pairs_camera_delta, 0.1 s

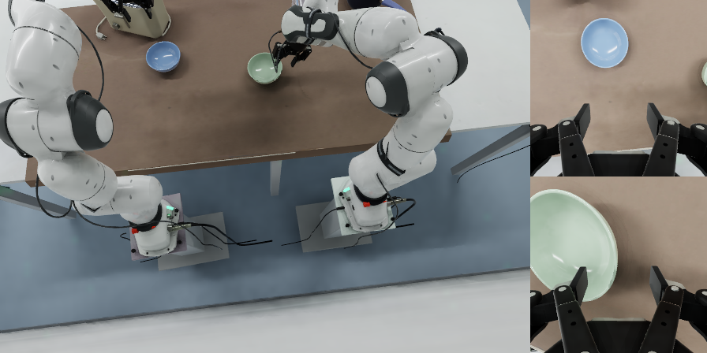R 75 -435 1256, -33 35 88, 93 -6 37, 66. L -390 -496 1010, 11 31 94, 99 -11 -8, 66. Camera 1137, -1 -29 -96

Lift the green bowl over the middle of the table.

R: position x=-8 y=-1 z=+17 rotation rx=+0.9 ry=+0.2 rz=-0.1 grip=+1 | L: grip=-1
